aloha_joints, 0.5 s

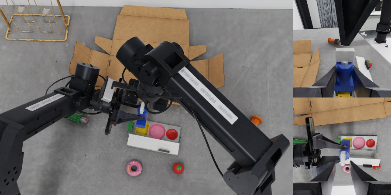R joints 43 119 129 -87 0 55, 315 -2 201, 12 14 -98, -19 -97 -16, 26. L joints -21 110 66 -6 74 52, 320 5 135, -18 -96 -21, -98 19 -2, 26. Camera 1 -3 853, 45 -1 -89, 1 -100 1
[-0.363, 1.923, 1.151, -0.112, 1.286, 0.908, 0.29, 0.758, 2.084, 2.248, -1.521, 0.006, 0.965, 0.29]

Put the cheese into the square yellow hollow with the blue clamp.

[-0.361, 1.974, 1.114, -0.025, 1.286, 0.913, 0.00, 0.758, 2.045, 2.045, -1.358, 0.006, 0.965, 0.30]
